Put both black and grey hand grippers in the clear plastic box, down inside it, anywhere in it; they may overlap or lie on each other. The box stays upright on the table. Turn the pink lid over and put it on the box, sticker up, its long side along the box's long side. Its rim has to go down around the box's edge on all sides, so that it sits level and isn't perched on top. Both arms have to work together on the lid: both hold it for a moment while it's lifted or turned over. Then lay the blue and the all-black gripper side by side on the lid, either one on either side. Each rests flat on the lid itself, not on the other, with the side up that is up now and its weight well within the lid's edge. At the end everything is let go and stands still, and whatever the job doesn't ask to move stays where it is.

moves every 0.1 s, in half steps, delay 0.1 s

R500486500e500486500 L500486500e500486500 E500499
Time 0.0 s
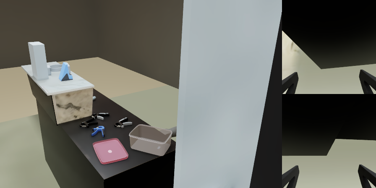C520 R502853792428561467449484584089e636823862 L577850668435559452449513585089e702823755 E500513

R496468502e498472499 L504478500e504472500
R495454504e498462499 L504466500e504462500
R493450503e498460499 L504462500e504460500
R494448501e498456499 L504462500e504456500
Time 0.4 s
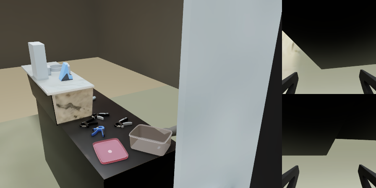C520 R502850792428561468449484584089e636819862 L577846668435559453449513585089e702819755 E500513

R494448501e498456499 L504462500e504456500
R493448503e497456498 L504462500e504456500
R493448503e498456499 L504462500e504456500
R493448503e498456499 L504462500e504456500
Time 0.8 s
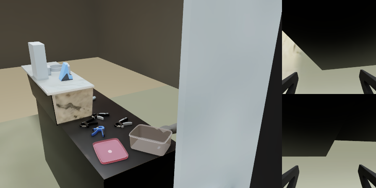C520 R502844792428561468449484584089e636813862 L577839668435559453449513585089e702813755 E500513

R494448501e498456499 L504462500e504456500
R493448503e497456498 L503460499e503456499
R496450502e498456499 L503458499e502456501
R497450501e498456499 L502456501e502456501
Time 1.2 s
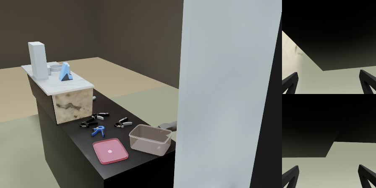C520 R502837792428561468449484584089e636806862 L577833668435559453449513585089e702806754 E500513

R497450501e498456499 L500456500e502456501
R494448501e498456499 L500456500e500456500
R496448502e498456499 L500456500e500456500
R496450502e498456499 L500456500e500456500
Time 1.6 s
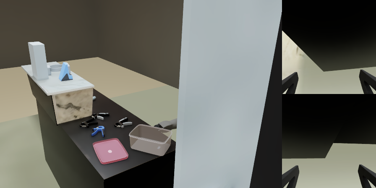C520 R502828792428561468449484584089e636798862 L577825668435559453449513585089e702798755 E500513

R496450502e498456499 L500456500e500456500
R496450502e498456499 L502458501e502456501
R496452502e498456499 L502458501e502456501
R497452501e498456499 L500456500e500456500
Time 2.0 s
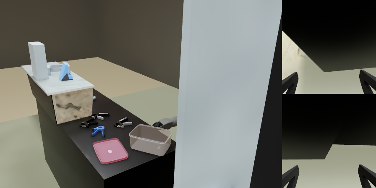C520 R502821792428561467449484584089e636791862 L577818668435559453449513585089e702791755 E500513

R498452499e498456499 L500456500e500456500
R497452501e498456499 L500456500e500456500
R497452501e498456499 L500456500e500456500
R496452502e498454499 L500456500e500456500
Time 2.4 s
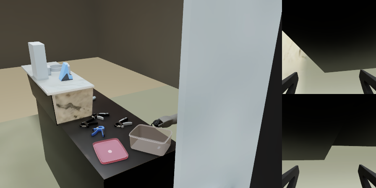C520 R502814792428561467449484584089e636784862 L577811668435559453449513585089e702784755 E500513

R499454502e500454500 L500456500e500454500
R500454500e500456500 L500456500e500456500
R500454500e500456500 L500454500e500456500
R499456502e500456500 L500456500e500456500
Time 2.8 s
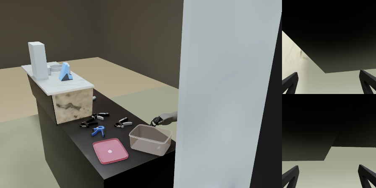C520 R502808792428561467449484584089e636778862 L577805668435559453449513585089e702778755 E500513

R499456502e500456500 L500456500e500456500
R500456500e500456500 L500456500e500456500
R500456500e500456500 L500456500e500456500
R499456502e500456500 L500456500e500456500
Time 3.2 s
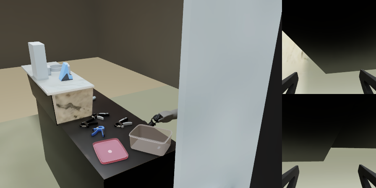C520 R502800792428561467449484584089e636770862 L577797668435559453449513585089e702770755 E500513

R497454501e498456499 L500456500e500456500
R498454499e498456499 L500456500e500456500
R500456500e500456500 L500456500e500456500
R500456500e500456500 L500456500e500456500
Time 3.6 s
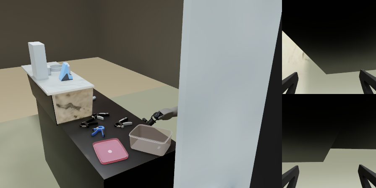C520 R502794792428561467449484584089e636764862 L577791668435559453449513585089e702764755 E500513

R499456502e500456500 L500456500e500456500
R499456502e500456500 L500456500e500456500
R500456500e500456500 L500456500e500456500
R500456500e500456500 L500456500e500456500
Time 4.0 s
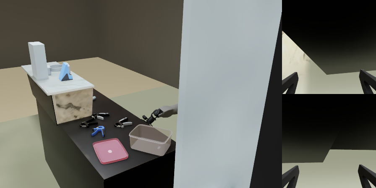C520 R502786792428561467449484584089e636756862 L577783668435559453449513585089e702756755 E500513

R499454502e500454500 L500456500e500454500
R499454502e500454500 L502456501e502454501
R498456499e498456499 L500456500e500456500
R498456499e500456500 L500456500e500456500
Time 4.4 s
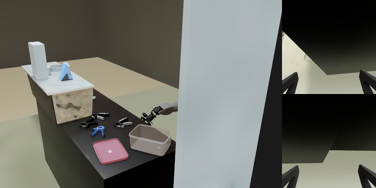C520 R502780792428561467449484584089e636750862 L577776668435559453449513585089e702750755 E500513

R500456500e500456500 L500456500e500456500
R500454500e500456500 L500456500e500456500
R499456502e500456500 L500456500e500456500
R499456502e500456500 L500456500e500456500
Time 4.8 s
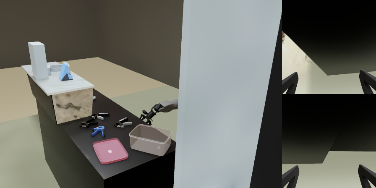C520 R502772792428561467449484584089e636742862 L577769668435559453449513585089e702742755 E500513

R500456500e500456500 L500454500e500456500
R500456500e500456500 L500456500e500456500
R500456500e500456500 L500456500e500456500
R500456500e500456500 L500456500e500456500
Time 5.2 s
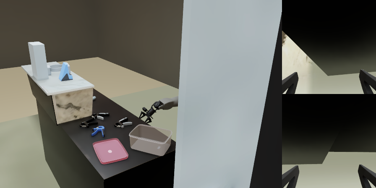C520 R502766792428561467449484584089e636736862 L577763668435559453449513585089e702736755 E500513

R500456500e500456500 L500456500e500456500
R498456499e498456499 L500456500e500456500
R498454499e498456499 L500456500e500456500
R500456500e500456500 L500456500e500456500
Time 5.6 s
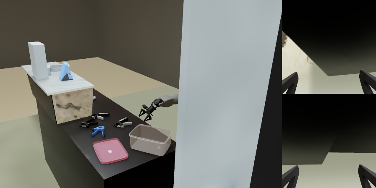C520 R502759792428561467449484584089e636729862 L577756668435559453449513585089e702729755 E500513

R499468502e500468500 L500468500e500468500
R500482500e500482500 L500480500e500482500
R500494500e500492500 L500492500e500492500
Re500494500 Le500494500
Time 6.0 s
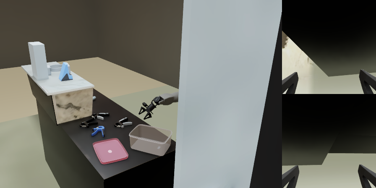C520 R502754791428561467449484584089e636724862 L577751668435559452449513585089e702724755 E500513

Re500496500 Le500496500
Re500496500 Le500496500
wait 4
R500484500e500484500 L500484500e500484500
R500470500e500470500 L500472500e500470500
R500458500e500460500 L500460500e500460500
R499456502e500456500 L500458500e500456500
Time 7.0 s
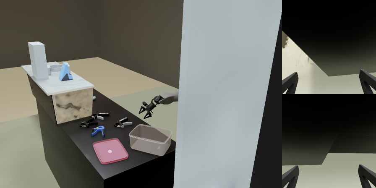C520 R502752792428561467449484584089e636722862 L577748668435559453449513585089e702722755 E500513

R500456500e500456500 L500456500e500456500
R500456500e500456500 L500456500e500456500
R500456500e500456500 L500456500e500456500
R500456500e500456500 L500456500e500456500
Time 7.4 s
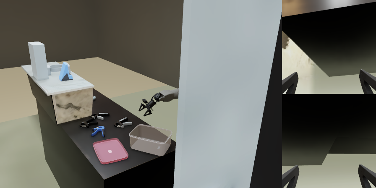C520 R502744792428561467449484584089e636714862 L577740668435559453449513585089e702714755 E500513

R500456500e500456500 L500456500e500456500
R500456500e500456500 L498456499e500456500
R500456500e500456500 L498456499e500456500
R500456500e500456500 L500456500e500456500
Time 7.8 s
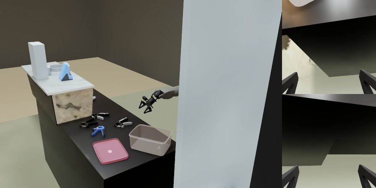C520 R502738792428561467449484584089e636708862 L577734668435559453449513585089e702708755 E500513

R500454500e500456500 L500456500e500456500
R500454500e500456500 L500458500e500456500
R500466500e500466500 L500468500e500466500
R500480500e500480500 L500482500e500480500
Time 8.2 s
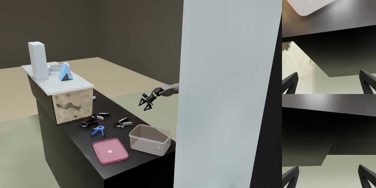C520 R502730791428561467449484584089e636702862 L577727668435559452449513585089e702702755 E500513

R500494500e500490500 L500494500e500490500
Re500494500 Le500494500
Re500494500 Le500494500
Re500494500 Le500494500
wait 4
E500707
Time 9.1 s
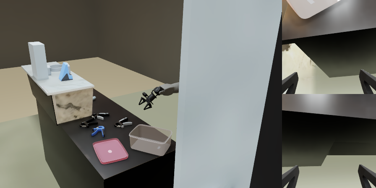C520 R502729791428561467449484584089e636700862 L577726668435559453449513585089e702700755 E500523

E500707
E500661
E500588
E500520
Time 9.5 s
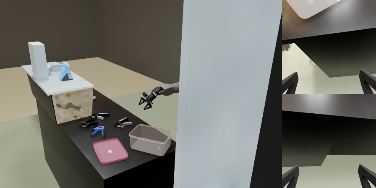C520 R502729791428561467449484584089e636700862 L577726668435559453449513585089e702700754 E500551

hold
hold
R515482517497494493494 L494468491503516495500
R534466533494490487494 L487438483505530489500
R549440561493484481486 L482394458501546487500
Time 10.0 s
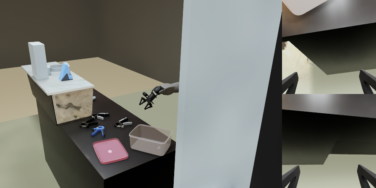C520 R504727791431563464446488583085e636700865 L576726671434563460456510589089e703700750 E500555

R562436582495480478490 L475362439500554486500e518434284
R568428583500478481485 L469354448506566480500e512400248
R568430580505478484490 L469340448507578474500e502360220
R572436569510476485488e401368759 L469316436509586470500e486318196
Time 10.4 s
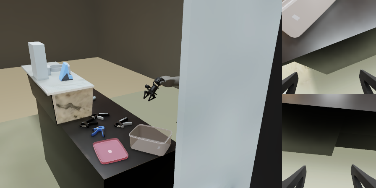C520 R514715805444569454436499577064e636696884 L572712666429567478479510597089e705694726 E500555

R579428578513474482493e391340767 L473292422510596466500e468276182
R577426577513474482493e395332750 L478282415509598463500e451252195
R579434573515474484500e402330731 L485272408510600461500e432236214
R573446560514478485500e408340699 L496284405509592463500e431246249
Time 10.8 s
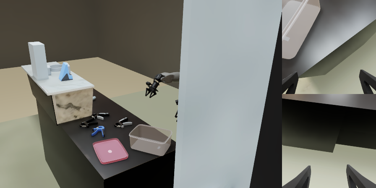C520 R517710811448571452432500574052e629688903 L565699665431572499507508599089e702682704 E500555

R564458545513480487500e414352670 L507294405509586463500e431258279
R554468534510484488500e428376634 L521318407507572467500e444284314
R543476525508488491500e443402599 L530338408505558470500e456310345
R532482517506490494500e460428567 L534360413503546473500e468338374
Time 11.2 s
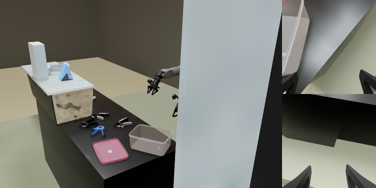C520 R524705816455575452428501569052e621675921 L560686663438577518533504594089e695667686 E500555

R518490509505494496500e477456537 L535382422502534478500e479366402
R505498503 L531406432501524484500e487396426
R504502498 L524430447499514490500e493426451
L515454462496506495500e498458473
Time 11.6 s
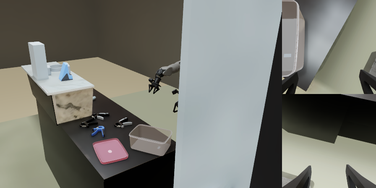C520 R526704818458577453426500567052e617668928 L564674655449581528546499589089e692654675 E500555

L503478483
hold
L500506507
L500504504
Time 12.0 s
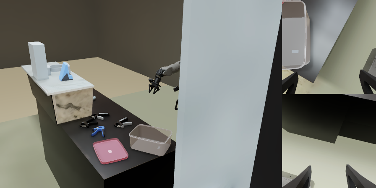C520 R526704818458577452426501567052e617668927 L565670652449582526546500589089e692650672 E500555

L500502504
hold
hold
hold
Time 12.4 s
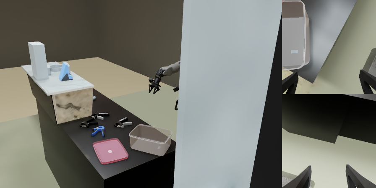C520 R526704818458577452426501567052e617668927 L565671652449582527546500589089e692650672 E500555

hold
B504502500
B509504500
B513506500
B517508500
B518509500
B518509500
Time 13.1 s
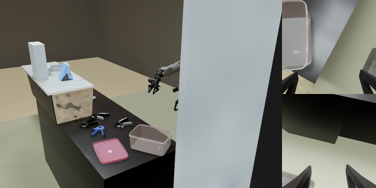C520 R524704815458577452426501567052e615668924 L563671650449582527546500589089e690650670 E500555

B518509500
B518509500
B518509500
B518508500
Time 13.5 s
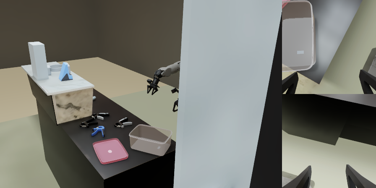C520 R521704810458577452426501567052e612668920 L560671645449582527546500589089e688650665 E500555

B518508500
B518508500
B518509500
B518509500
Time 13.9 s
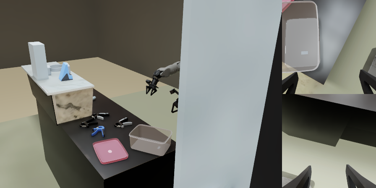C520 R518704806458577452426501567052e610668916 L557671641449582527546500589089e685650661 E500555

B518509500
B518509500
B518509500
B518509500
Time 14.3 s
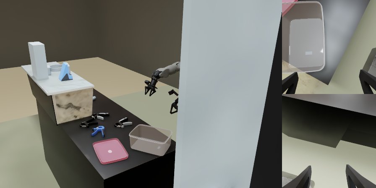C520 R516704802458577452426501567052e607668912 L555671637449582527546500589089e682650657 E500555

B518508500
B518508500
B518508500
B518509500
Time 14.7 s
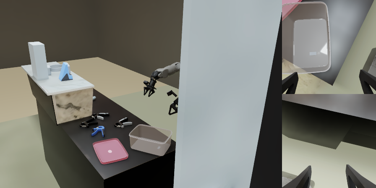C520 R513704798458577452426501567052e604668908 L552671633449582527546500589089e679650653 E500555

B518509500
B518509500
B518509500
B518509500
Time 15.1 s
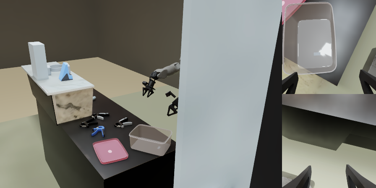C520 R510704794458577452426501567052e601668903 L549671629449582527546500589089e676650649 E500555

B518509500
B517508500
B517508500
B517508500
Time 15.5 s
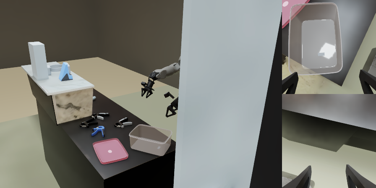C520 R508704790458577452426501567052e599668900 L547671625449582527546500589089e674650645 E500555

B518509500
B518509500
B518509500
B518509500
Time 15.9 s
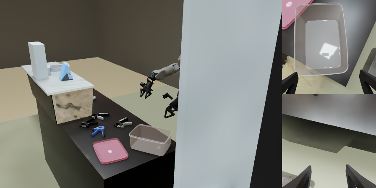C520 R505704785458577452426501567052e596668895 L544671620449582527546500589089e671650640 E500555

B518509500
B518509500
B518509500
B518508500
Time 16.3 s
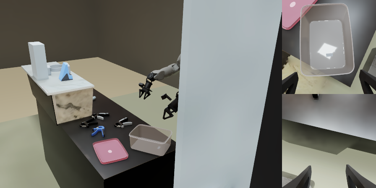C520 R502704782458577452426501567052e594668892 L541671617449582527546500589089e669650637 E500555

B518508500
B518508500
B518509500
B518509500
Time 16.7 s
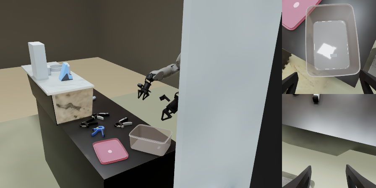C520 R499704777458577452426501567052e590668887 L538671612449582527546500589089e665650632 E500555

B518509500
B518509500
B518509500
B518509500
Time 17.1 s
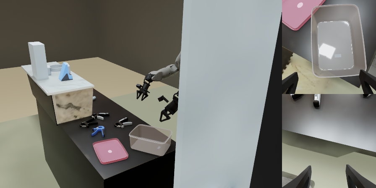C520 R497704773458577452426501567052e588668883 L536671608449582527546500589089e663650628 E500555

B518508500
B518508500
B518508500
B518509500
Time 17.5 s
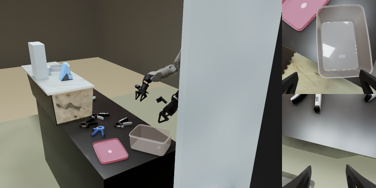C520 R494704769458577452426501567052e585668879 L533671604449582527546500589089e660650624 E500555

B518509500
B518509500
B518509500
B518509500
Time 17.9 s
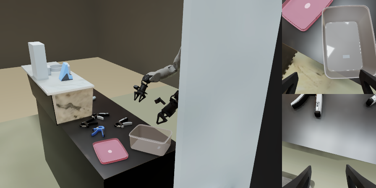C520 R491704764458577452426501567052e582668874 L530671599449582527546500589089e657650619 E500555

B518508500
B518508500
B518508500
B518509500
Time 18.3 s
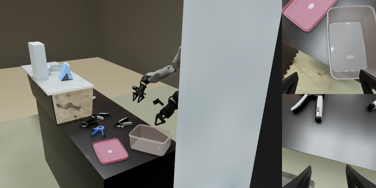C520 R488704761458577452426501567052e580668871 L527671596449582527546500589089e655650616 E500555

B518509500
B518509500
B518509500
B518509500
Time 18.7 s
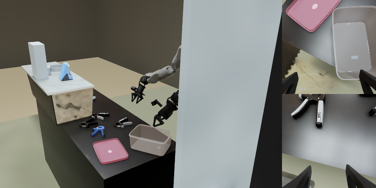C520 R486704757458577452426501567052e577668866 L525671592449582527546500589089e652650612 E500555

B517509500
B517509500
B518508500
B518508500
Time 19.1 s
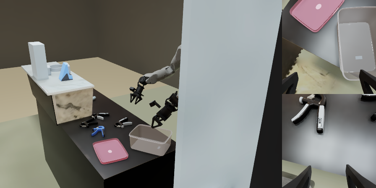C520 R483704752458577452426501567052e574668862 L522671587449582527546500589089e649650607 E500555

B518508500
B518509500
B518509500
B518509500
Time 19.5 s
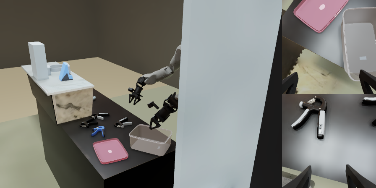C520 R480704748458577452426501567052e571668858 L519671583449582527546500589089e647650603 E500555

B518509500
B518509500
B518508500
B518508500
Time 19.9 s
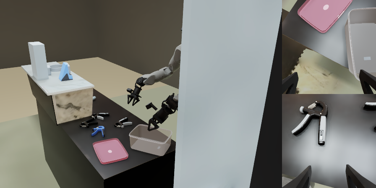C520 R477704744458577452426501567052e568668854 L516671579449582527546500589089e643650599 E500555

B518508500
B518509500
B518509500
B518509500
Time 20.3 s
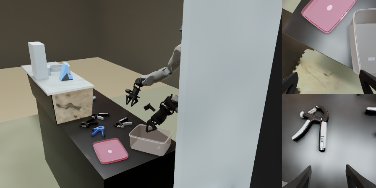C520 R475704740458577452426501567052e566668850 L514671575449582527546500589089e641650595 E500555

B518509500
B518509500
B518509500
B518509500
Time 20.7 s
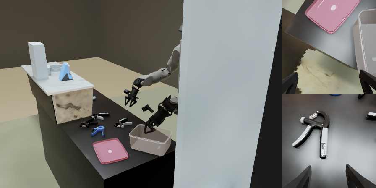C520 R472704736458577452426501567052e563668846 L511671571449582527546500589089e638650591 E500555

B518508500
B518508500
B518508500
B518509500
